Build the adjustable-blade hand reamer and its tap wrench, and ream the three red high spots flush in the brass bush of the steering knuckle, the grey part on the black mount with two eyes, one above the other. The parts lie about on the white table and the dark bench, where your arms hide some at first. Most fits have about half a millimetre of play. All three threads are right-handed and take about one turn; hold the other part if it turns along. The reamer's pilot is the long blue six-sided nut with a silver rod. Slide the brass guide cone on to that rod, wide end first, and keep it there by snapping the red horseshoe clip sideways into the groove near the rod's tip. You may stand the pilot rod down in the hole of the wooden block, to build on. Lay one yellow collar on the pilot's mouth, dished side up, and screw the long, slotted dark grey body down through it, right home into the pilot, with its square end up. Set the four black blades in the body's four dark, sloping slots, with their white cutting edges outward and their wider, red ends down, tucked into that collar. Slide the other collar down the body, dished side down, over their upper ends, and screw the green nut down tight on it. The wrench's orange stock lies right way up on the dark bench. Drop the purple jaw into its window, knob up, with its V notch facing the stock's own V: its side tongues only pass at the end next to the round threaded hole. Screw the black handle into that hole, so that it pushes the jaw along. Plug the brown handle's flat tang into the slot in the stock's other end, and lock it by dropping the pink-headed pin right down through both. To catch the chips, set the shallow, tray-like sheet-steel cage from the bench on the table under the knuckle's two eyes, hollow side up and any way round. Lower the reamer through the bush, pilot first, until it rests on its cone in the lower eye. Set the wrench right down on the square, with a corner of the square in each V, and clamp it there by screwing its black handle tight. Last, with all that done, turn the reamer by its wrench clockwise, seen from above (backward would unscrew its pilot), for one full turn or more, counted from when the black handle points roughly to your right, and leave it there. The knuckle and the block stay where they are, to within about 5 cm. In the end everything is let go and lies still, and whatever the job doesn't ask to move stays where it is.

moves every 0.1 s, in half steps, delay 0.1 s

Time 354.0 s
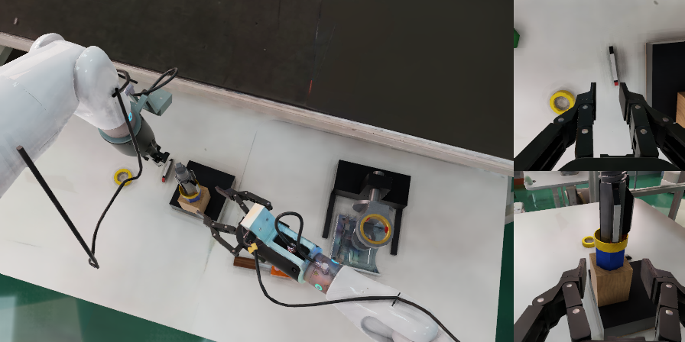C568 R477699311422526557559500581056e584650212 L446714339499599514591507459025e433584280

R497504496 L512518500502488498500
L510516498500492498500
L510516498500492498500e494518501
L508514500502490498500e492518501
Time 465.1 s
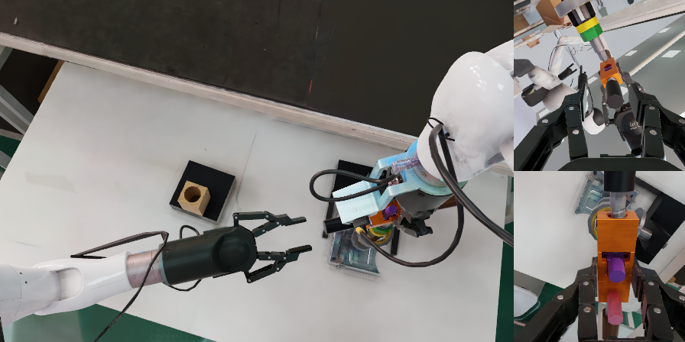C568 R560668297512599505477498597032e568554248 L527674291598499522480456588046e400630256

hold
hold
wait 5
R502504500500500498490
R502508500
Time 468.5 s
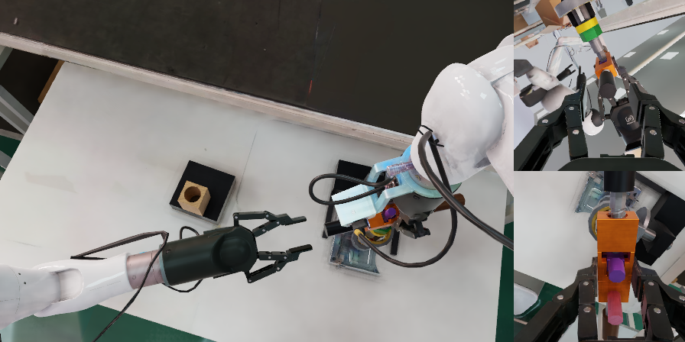C568 R561672297513599504477499597032e568557250 L526674291597500522480457588046e400630256

R500502500
R500504500
R498504502
R498504500
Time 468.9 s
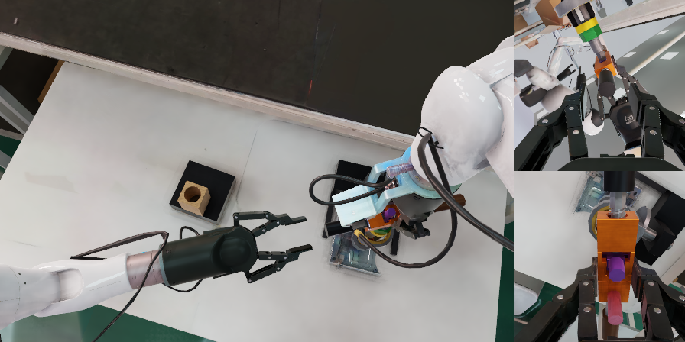C568 R561672297513599504477499597032e568557250 L526674291597500522480457588046e400630256

hold
hold
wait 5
R500506500
R500510500
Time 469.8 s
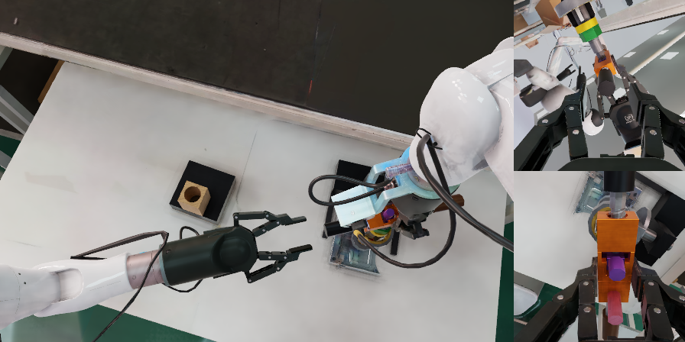C568 R561673297513599504477499597032e568558250 L526674291597500522480457588046e400630256

R500512500
R502514500
R502512500
R502510500
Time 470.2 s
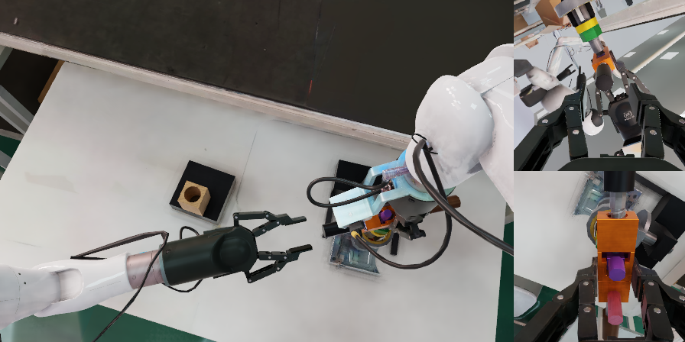C568 R561675297513599505477499597032e569559250 L526674291597500522480457588046e400630256

R502510500
R502506500e505514505
Re505512503
R504504497
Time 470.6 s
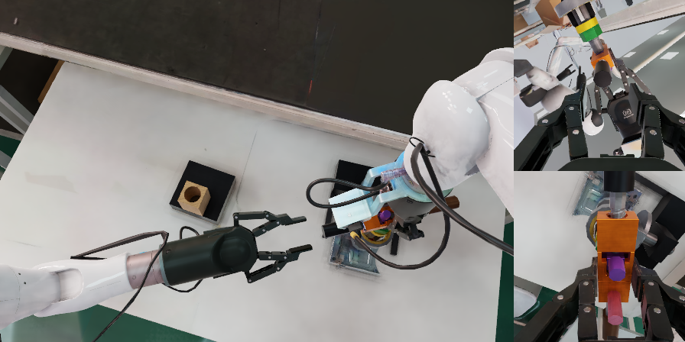C568 R561676297513599505477499597032e569560251 L526674291597500522480457588046e400630256

R502502498
R502502500
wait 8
L508500500510502500500
L516502501521502502500
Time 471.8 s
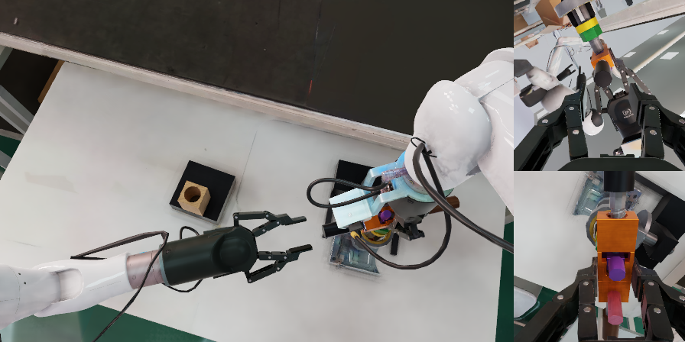C568 R561676297513599505477498597032e570561251 L526674291597500523480455587046e401630256

L524502498531502502500
L526504497535500504500
L528502499525500503500
L529502501513502502500
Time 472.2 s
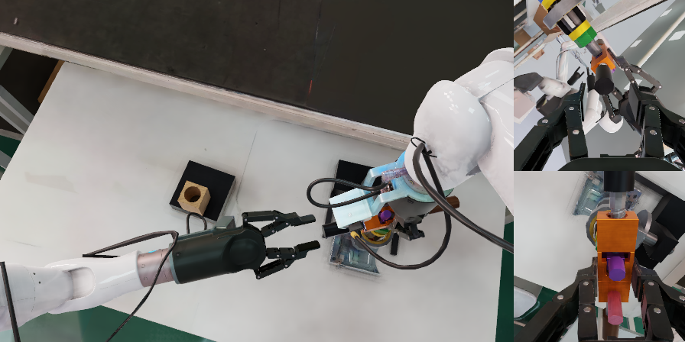C568 R561676297513599505477498597032e570561251 L531675292597497522481437575046e404634256

L518502501506502501500
L516500501
L517500503
L517498503
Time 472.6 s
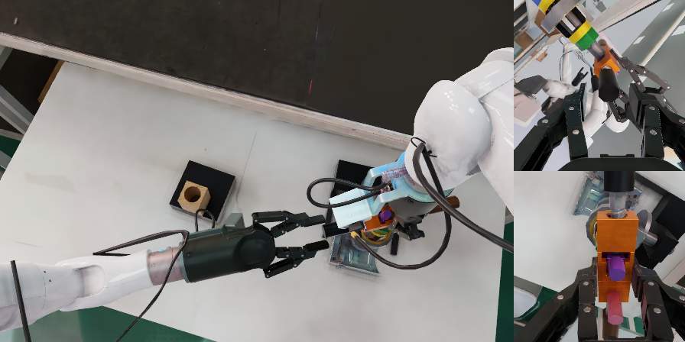C568 R561676297513599505477498597032e570561251 L535675292598497521482434573046e406635257

L515498505
L515498503
L517498503
L515498503
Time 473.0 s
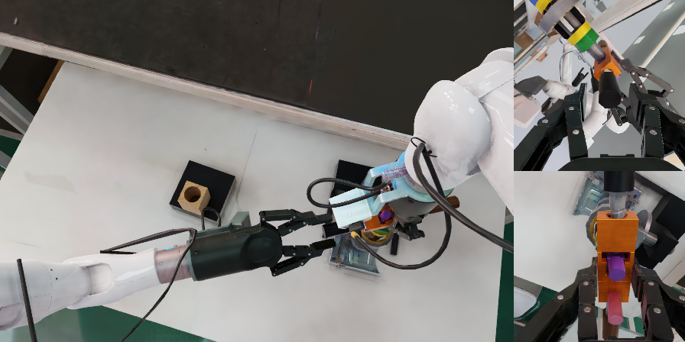C568 R561676297513599505477498597032e570561251 L538675293598497521482434573046e408635258

L509498502
hold
L502498502500500500460
L502498500500500500460
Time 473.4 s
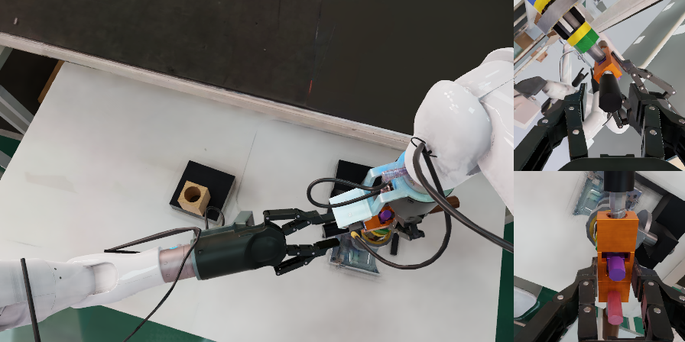C568 R561676297513599505477498597032e570561251 L539675293598497521482434573040e409636258

L500498500500500500466
L500502498500500500478
L502500498500500500478
L500502500500500500478
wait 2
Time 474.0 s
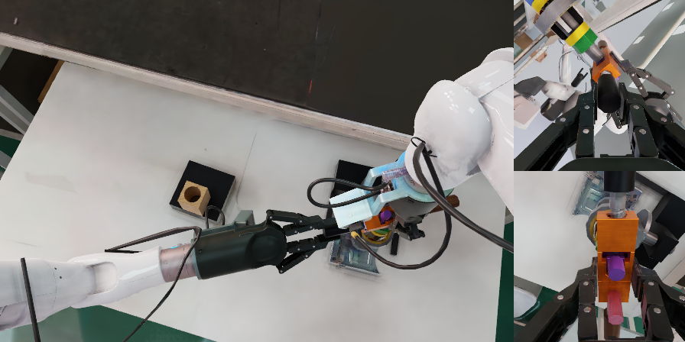C568 R561676298513599505477499597032e570561251 L539675293598497521482434573023e409636258

hold
hold
L500500500540498509490
L502500500581498519490
L502500500592498521490
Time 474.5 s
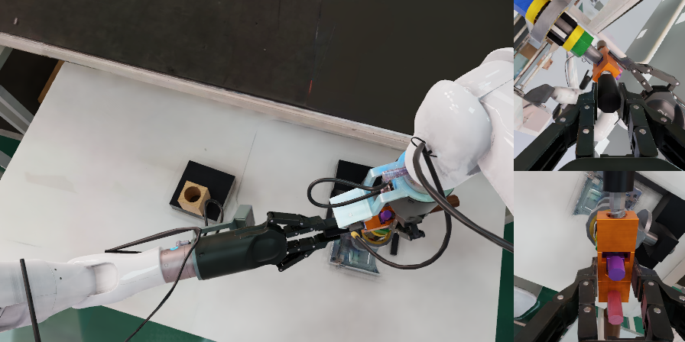C568 R561676298513599505477499597032e570561251 L539674293598497521485419556023e409636258

L502500500594498521490
L500500500591498519490
L502500500591498519490
L502500500594498521490e485514476
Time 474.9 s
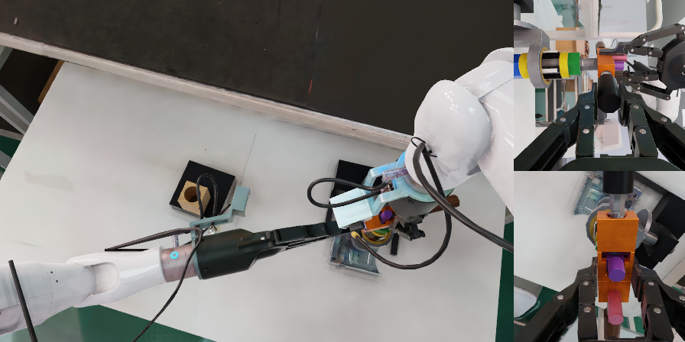C568 R561676298513599505477499597032e570561251 L540674293598497521500401489023e407637255

L502500500594498521490e483514475
L502500500594498521490
L502500500592498521490
L502500500592496521490
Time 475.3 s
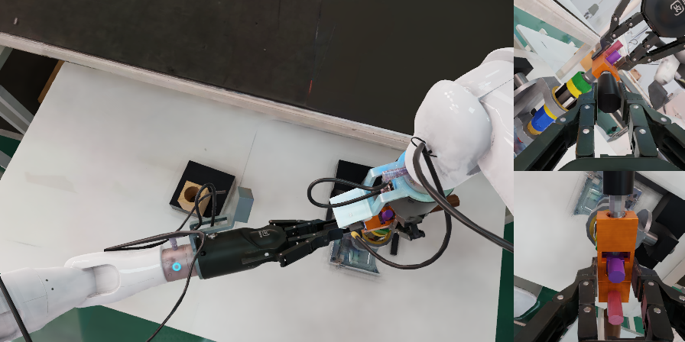C568 R561676298513599505477499597032e570561251 L540674292598498521514434426022e405640251

L500500500594496521490
L502500502592498521490
L502498502592498521490
L502498502594498521490
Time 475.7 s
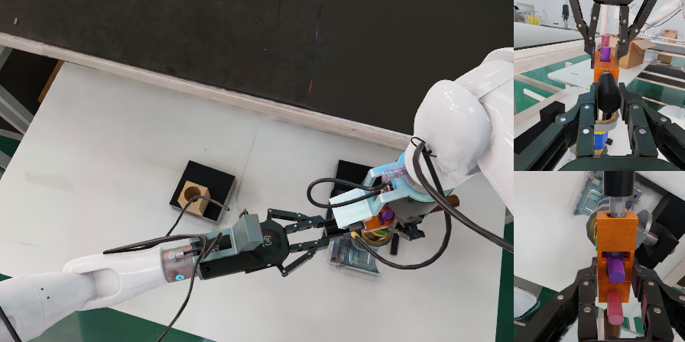C568 R561676297513599505477499597032e570561251 L540674291598498522522501402022e403642247

L502500502594498521490
L502500502594498521490e503524471
L502500502594498521490e505524471
L502502502553498512490
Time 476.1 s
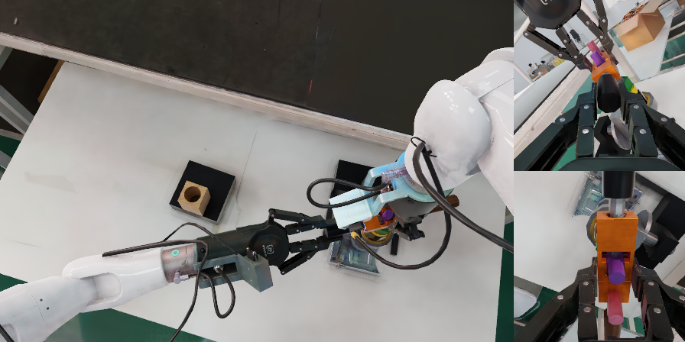C568 R561676297513599504477499597032e570561251 L541674291598498522518567428023e403646242

L500504502511500502490
L501504504
hold
hold
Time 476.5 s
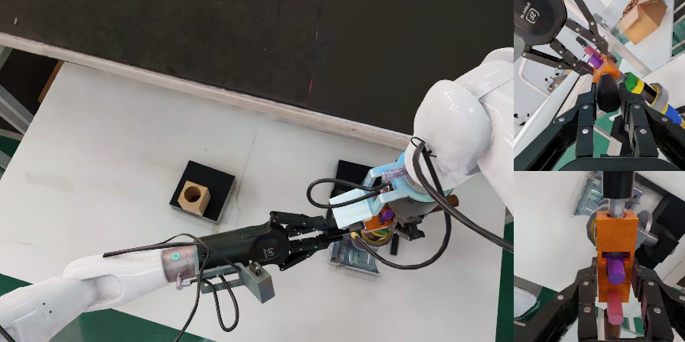C568 R561676297513599504477499597032e570561251 L541674291598497522516577438024e404647241

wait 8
R502502500498502500519 L500502502500500502523
R502502500498502500519 L500502502500500502523
R500502500500500500517 L500504502500500502519
R498498498500500500505 L502498498500500500506
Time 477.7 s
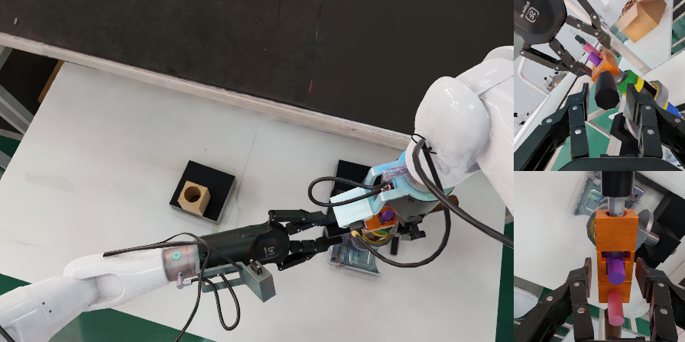C568 R561677297513599504477499597047e569561251 L541675291598498522515577438043e403647241

hold
hold
hold
L498498500
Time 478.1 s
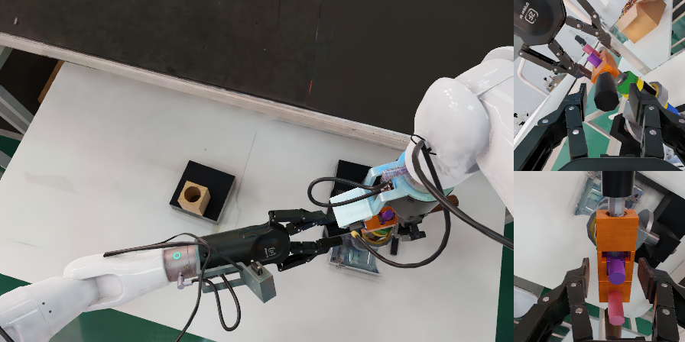C568 R561677297513599504478499597050e569561251 L541675291598498522515577438046e403647241

hold
L496500501
R500498500 L494500499
R500482500 L487500498
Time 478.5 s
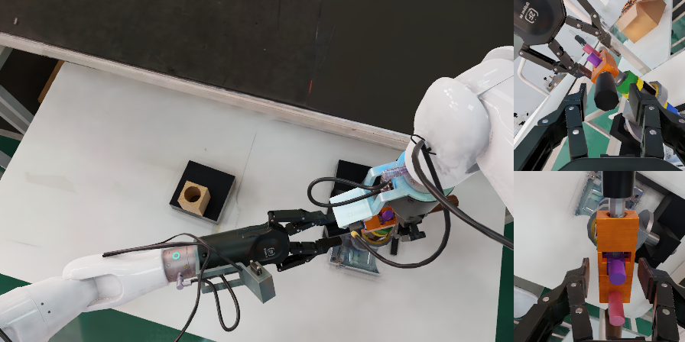C568 R561677297513599504478499597050e569561251 L541675291598498522515577438046e403647241

R500466502504500499500 L485498497
R499446504506500499500 L478498494
R500432502506500501500 L472498493
R510428510509500504500 L468498494
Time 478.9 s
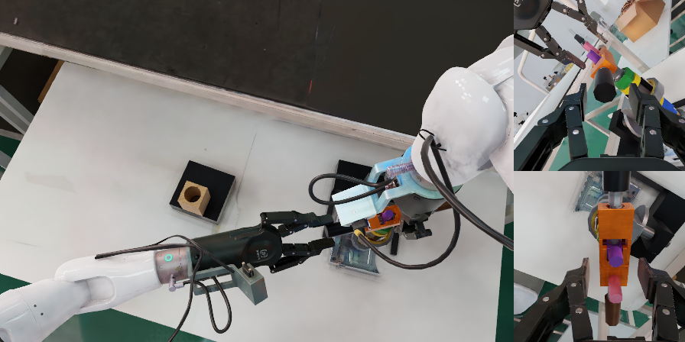C568 R561669297514599506477497597050e570556249 L537675290598499522515577438046e401646240

R517430515510498508500 L466498494
R516454511507500507500 L475500497
R529474525510502508500 L475500497
R544484537512500512500 L468498494
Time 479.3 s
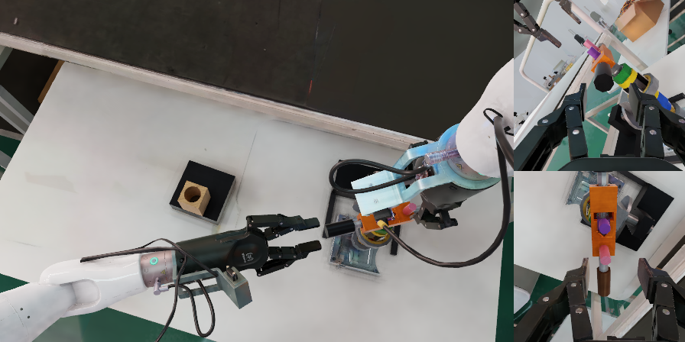C568 R564657300509599512476491597050e575551243 L531675289598498522515577438046e397644238

R546486536514502512500 L471500495
R540514531510502510460 L468500494
R539538533508500513460 L462500493
R540546527506500511462 L462502495
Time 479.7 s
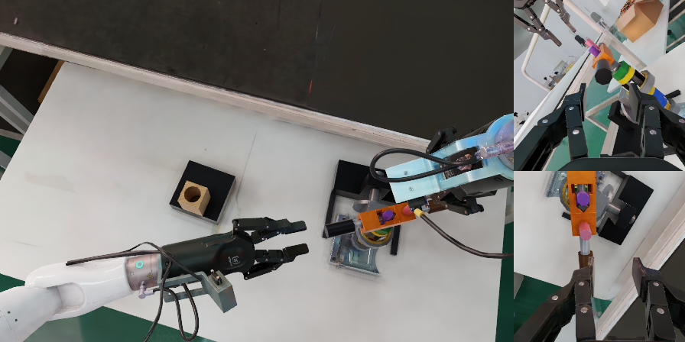C568 R572657307501598520476481595029e584554239 L525675287598498522515577438046e394643236

R527550515504500509481 L460498493
R514552510501500508500 L458498492
R511548504 L462500493
R507528503 L479498498
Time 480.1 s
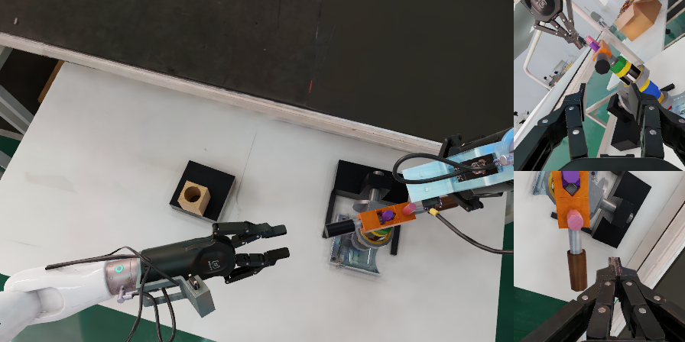C568 R577667311495597522477477595000e590562239 L517676285598498522515577438046e391641234

R502522502498500502500 L484498499
R502524500 L483498497
R500526498 L483500497
R500522498 L487498498
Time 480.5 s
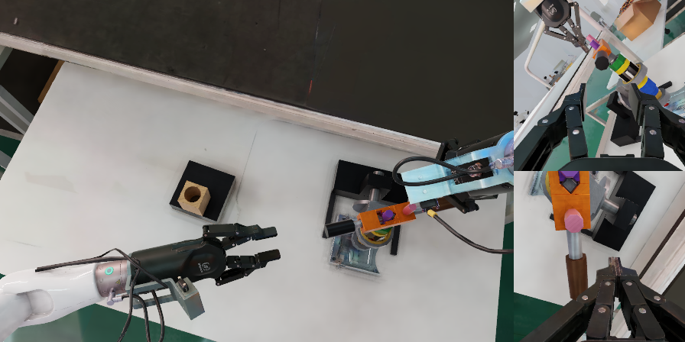C568 R577672311494597522477477595000e591565240 L514676285598498522515577438046e390640234

R504516499 L490498500
R504514499498502498500 L490498500
R504512499 L486498499
R502514498 L484498499
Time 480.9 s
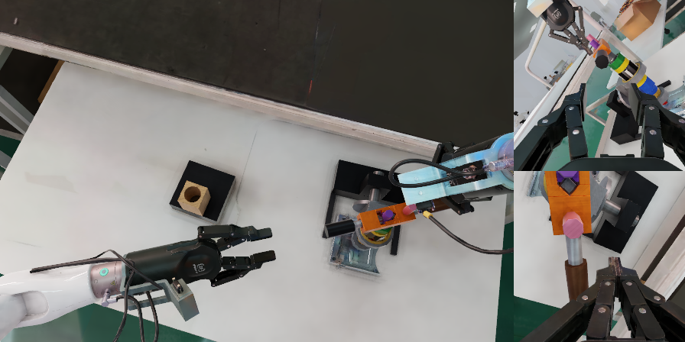C568 R577674311494598521477478595000e591566241 L512676284598498522515577438046e389639233

R504512497 L486500499
R502508498 L494500499
R504504499
R504504499
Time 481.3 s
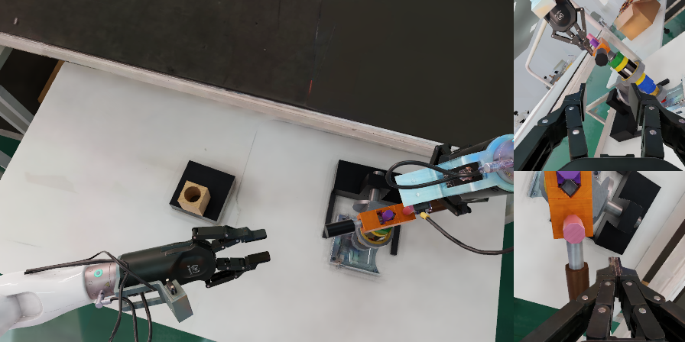C568 R577676311494598521477478595000e591567241 L510676284598498522515577438046e388639233

R504502499
R504502499
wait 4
R513500473494504503500
R526500446489508504500
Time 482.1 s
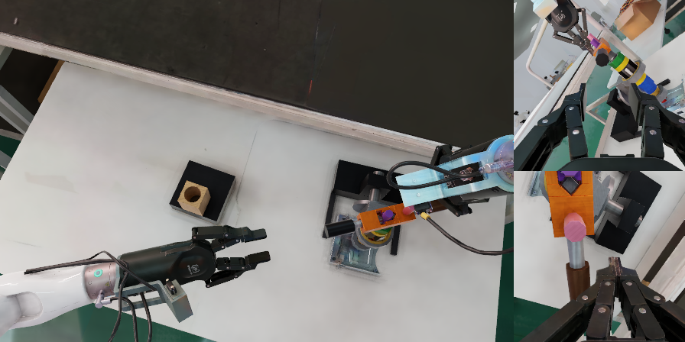C568 R578676310494598520478479595000e592567241 L510676284598498522515577438046e388639233

R526500452489508504500
R511498449489506504500
R502498435485504507500
R499498443487502507500
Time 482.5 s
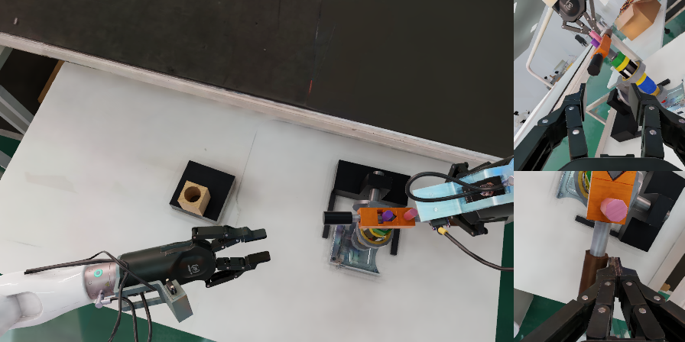C568 R581676299492599512483487598000e594567238 L510676284598498522515577438046e388639233

R490498447487502505500
R476498437485500505500
R478498449487498507500
R469498455487494507500
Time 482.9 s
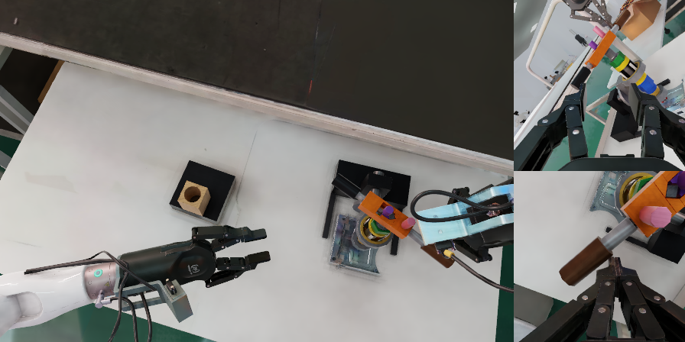C568 R579676288489599502483496599000e595567237 L510676284598498522515577438046e388639233

R456500451485492505500
R454500462489492504500
R450498473491488504500e473486517
R438498473489484504500e462484525
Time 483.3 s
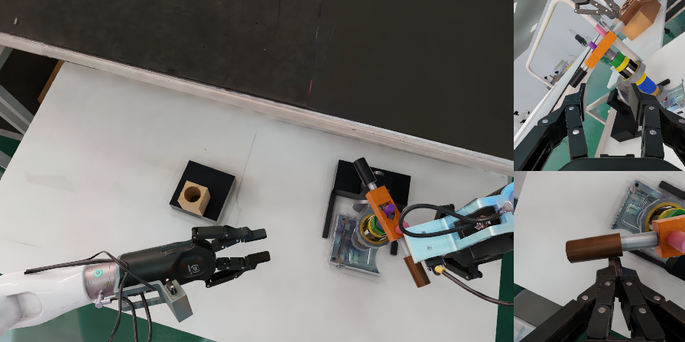C568 R572677279486599493479504598000e593567239 L510676284598498522515577438046e388639233

R444496484493488503500
R442496493496484503500
R435498498496480501500
R439498499496482501500
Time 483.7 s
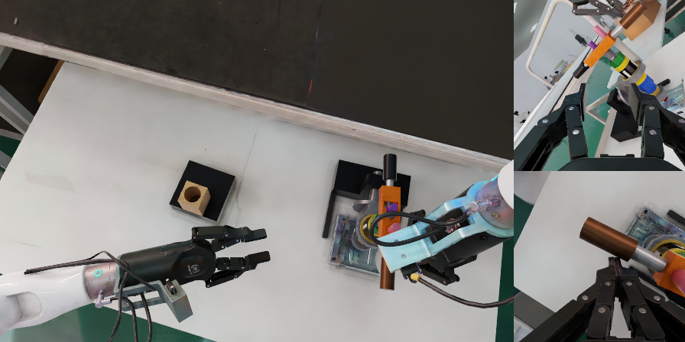C568 R562676276486598487469508595000e586565244 L510676284598498522515577438046e388639233

R443500513502482500500
R437500524506480501500
R445498523506484501500
R455500533508488499500e462488513
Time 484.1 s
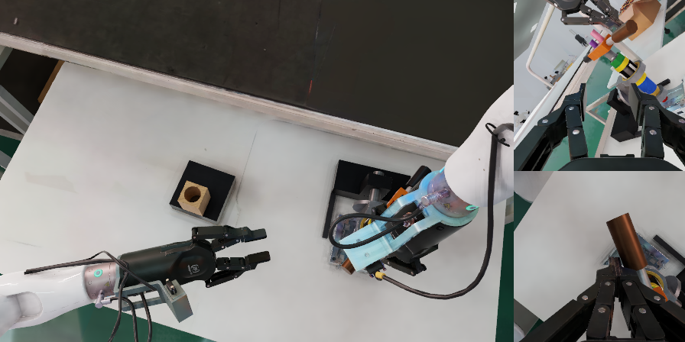C568 R550676279487598487457507590000e579564248 L510676284598498522515577438046e388639233

R452500548512488500500
R457496543512490500500
R470496548512492500500
R477498563516494501500
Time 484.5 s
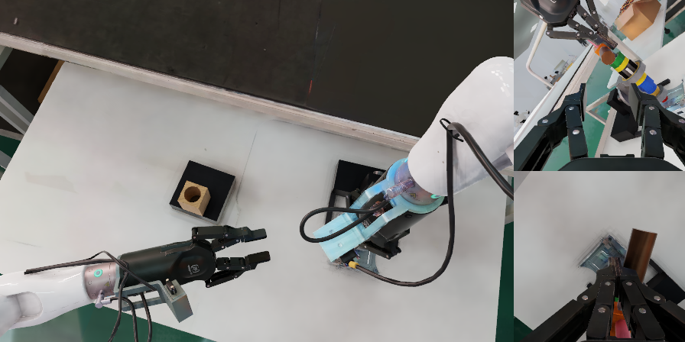C568 R542676287488599493451501587000e573563251 L510676284598498522515577438046e388639233

R479498553514498501500
R491498551514500499500
R500498565518502499500
R503498557514502499500
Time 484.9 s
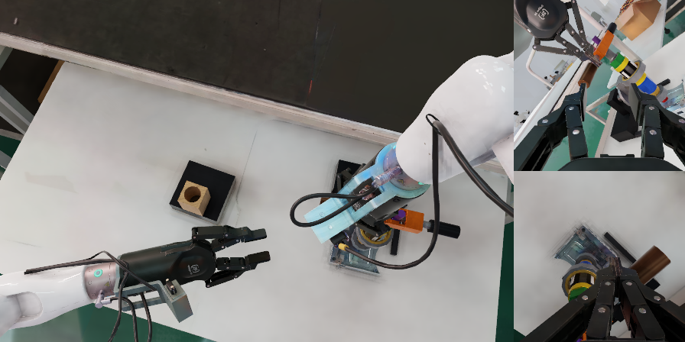C568 R540677299488599503450491586000e571563251 L510676284598498522515577438046e388639233

R516498550512504500500e518516499
R529500558514508499500e526518497
R529502543512508500500
R538500538510510500500
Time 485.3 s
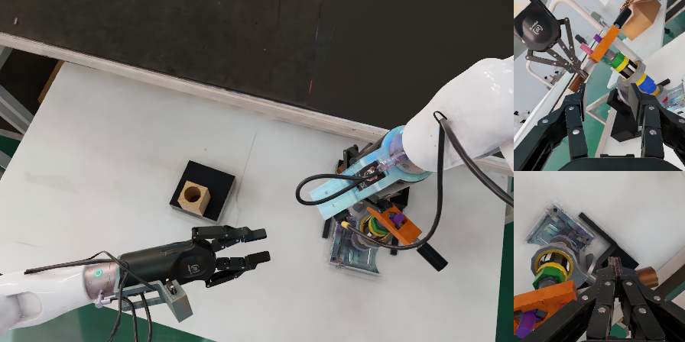C568 R543676310489598514453483587000e574565251 L510676284598498522515577438046e388639233

R548498540510510500500
R546498536510510498500
R549500523506512499500
R560500517506514501500e536514485
